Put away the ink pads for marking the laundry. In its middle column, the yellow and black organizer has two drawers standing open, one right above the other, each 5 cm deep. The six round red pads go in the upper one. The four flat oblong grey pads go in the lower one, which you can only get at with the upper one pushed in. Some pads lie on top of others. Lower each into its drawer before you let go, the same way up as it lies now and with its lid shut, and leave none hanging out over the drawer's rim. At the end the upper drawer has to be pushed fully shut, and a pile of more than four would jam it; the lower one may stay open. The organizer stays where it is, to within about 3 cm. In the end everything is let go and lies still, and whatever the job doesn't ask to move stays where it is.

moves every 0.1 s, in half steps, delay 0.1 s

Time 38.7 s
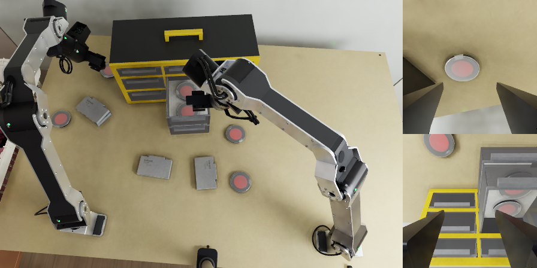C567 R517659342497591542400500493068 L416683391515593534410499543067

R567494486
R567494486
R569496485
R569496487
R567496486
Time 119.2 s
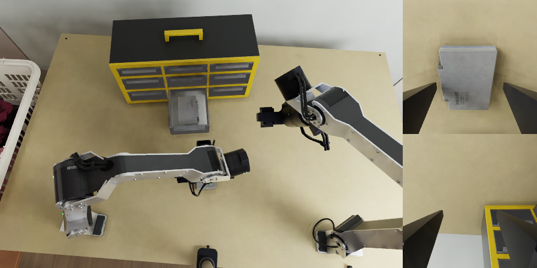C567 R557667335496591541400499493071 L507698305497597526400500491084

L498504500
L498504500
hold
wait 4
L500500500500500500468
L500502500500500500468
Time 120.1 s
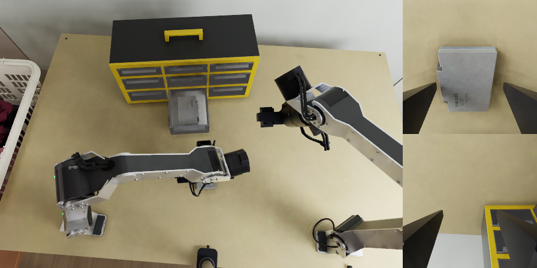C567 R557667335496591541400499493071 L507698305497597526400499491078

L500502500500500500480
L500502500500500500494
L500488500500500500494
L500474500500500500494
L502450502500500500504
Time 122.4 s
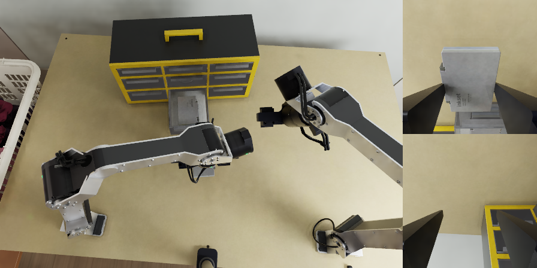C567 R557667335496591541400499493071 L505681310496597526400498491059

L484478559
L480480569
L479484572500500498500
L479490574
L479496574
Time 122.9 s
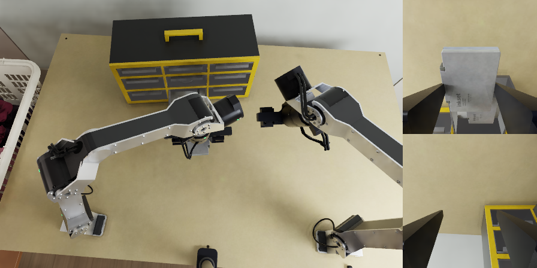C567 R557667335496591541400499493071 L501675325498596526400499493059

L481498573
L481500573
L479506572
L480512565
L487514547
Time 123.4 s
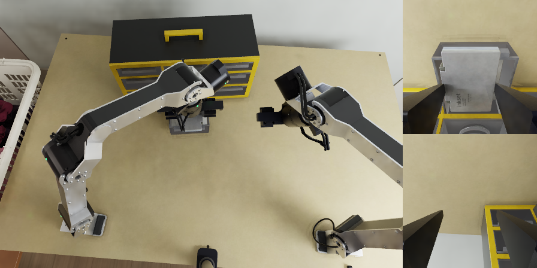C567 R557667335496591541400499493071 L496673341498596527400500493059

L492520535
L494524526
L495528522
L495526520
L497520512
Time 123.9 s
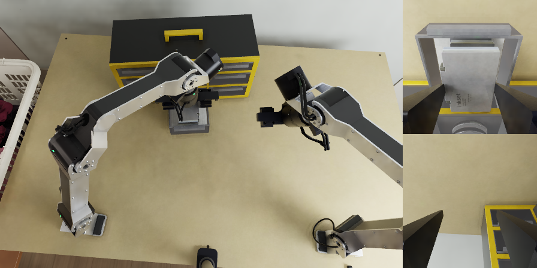C567 R557667335496591541400499493071 L494676349497596526400500492059

L498520504
L500520500
L500524498
L498526498
L498526498
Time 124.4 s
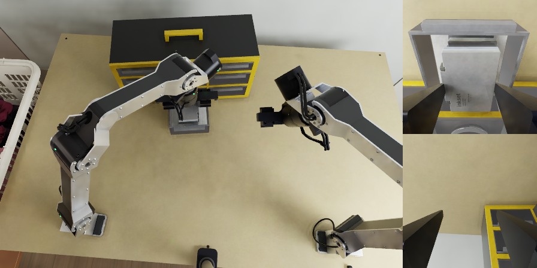C567 R557667335496591541400499493071 L494679350498596527400500492059

L498522498
L500516498
L500510498
L500510498
L500508498
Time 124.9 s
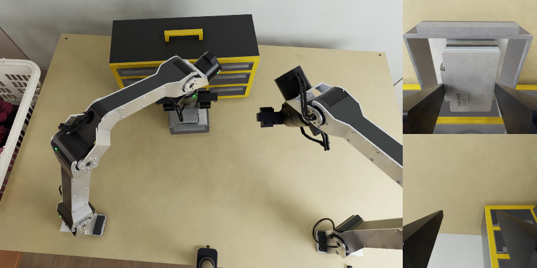C567 R557667335496591541400499493071 L493681350497596526400500492059

L500508498
L500506498
L500506498
hold
hold
hold
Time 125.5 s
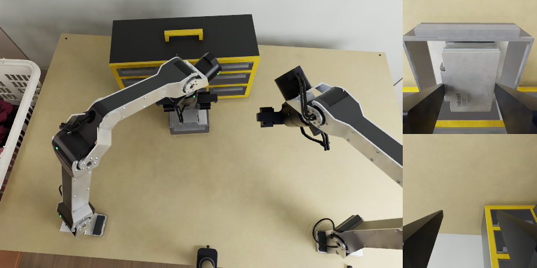C567 R557667335496591541400499493071 L493682350497597526400499492059

L500498500500502500521
L500498500500502500521
L500498500500500500514
L500496500
L500480498504500500500
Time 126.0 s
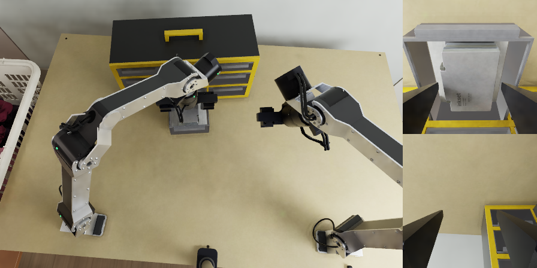C567 R557667335496591541400499493071 L493682350497597526400499492079

L498466496510500501500
L481444489518500501500
L469428478520500501500
L446420469518500499500
L432418464514500499500
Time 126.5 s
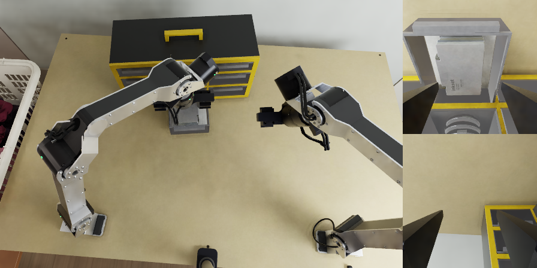C567 R557667335496591541400499493071 L490674348496594535400499492079

L419418461512500499500
L415420463512500499500
L418424467512498499500
L422428467512498499500
L438442474510498499500
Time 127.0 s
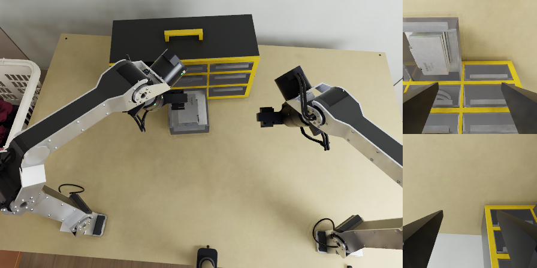C567 R557667335496591541400499493071 L473657340496591542400499493079

L451454479508500499500
L461466485
L465474486504498500500
L479484491
L490492497
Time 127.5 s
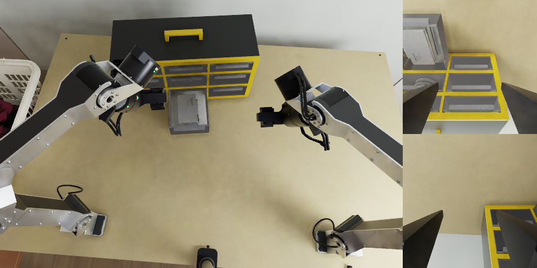C567 R557667335496591541400499493071 L463649336496589546400500493079

L494498498
L494500498
L496500498
L496498498
L496498500
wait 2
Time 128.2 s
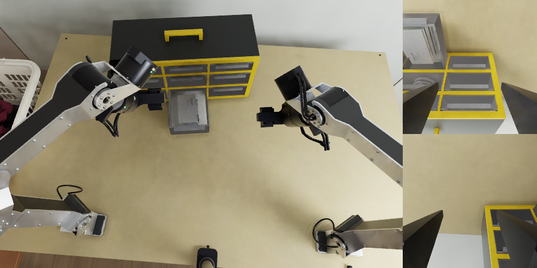C567 R557667335496591541400499493071 L463648335496589546400500492079

hold
hold
hold
hold
hold
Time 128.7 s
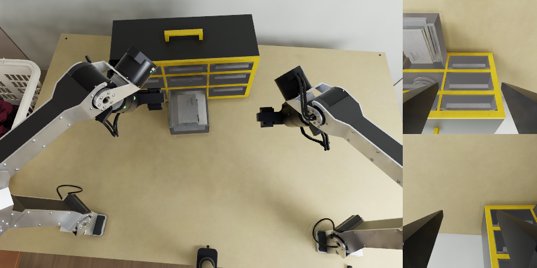C567 R557667335496591541400499493071 L462648335496589546400500492079

hold
hold
hold
hold
hold
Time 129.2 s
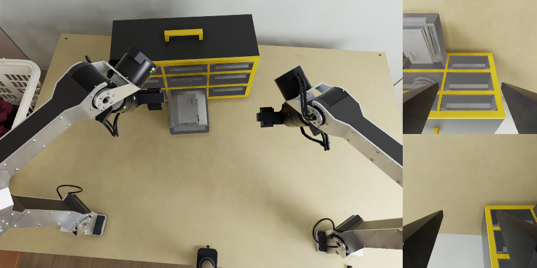C567 R557667335496591541400499493071 L462648335496589546400499492079

hold
hold
hold
hold
hold
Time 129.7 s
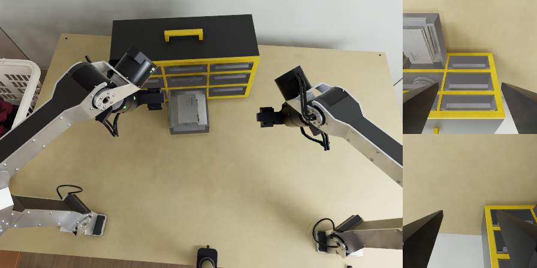C567 R557667335496591541400499493071 L462648335496589546400499492079

done
